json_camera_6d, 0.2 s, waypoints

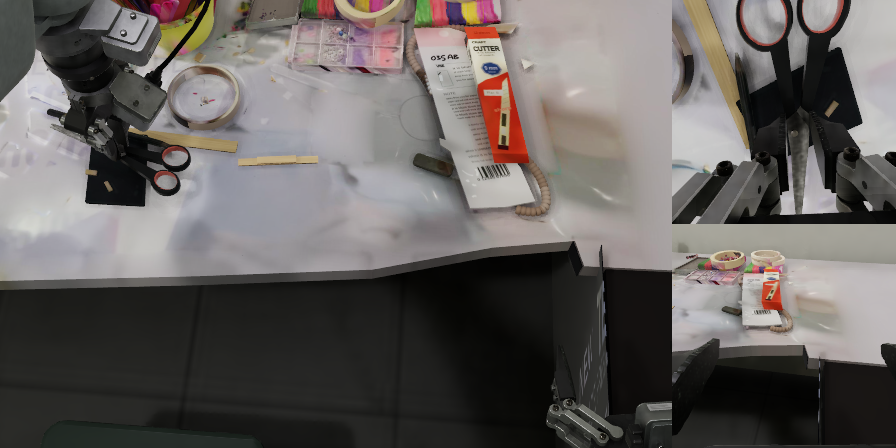R 250 107 870, -5 -74 68, 100 -5 1, 100. L -243 -84 1077, -1 45 89, -37 83 -42, 15. Camera 972, 0 -45 -90
{"right": {"position": [0.250, 0.107, 0.870], "rotation": [-0.027, -0.676, -0.737, 0.999, -0.052, 0.011], "gripper": 0.100}, "left": {"position": [-0.243, -0.084, 1.077], "rotation": [0.931, 0.330, -0.158, -0.366, 0.832, -0.418], "gripper": 0.015}}

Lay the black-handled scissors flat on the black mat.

{"right": {"position": [0.250, 0.107, 0.870], "rotation": [-0.027, -0.676, -0.737, 0.999, -0.052, 0.011], "gripper": 0.100}, "left": {"position": [-0.251, -0.076, 1.095], "rotation": [0.944, 0.298, -0.142, -0.330, 0.843, -0.425], "gripper": 0.000}}
